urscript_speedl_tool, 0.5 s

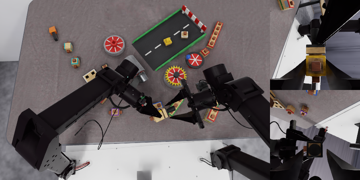R 121 582 107, -85 49 -21, 39 31 -86, 44. L 76 592 95, 81 24 -54, 10 -96 -28, 31. Camera 765, 0 95 30, 100 0 0

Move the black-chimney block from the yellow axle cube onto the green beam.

speedl(in_tool([0.000, 0.000, 0.024, 0.00, 0.00, 0.00]), a=5) # right
rq_move(132) # right
speedl(in_tool([0.000, 0.000, 0.000, 0.00, 0.00, 0.00]), a=5) # left
rq_move(255) # left
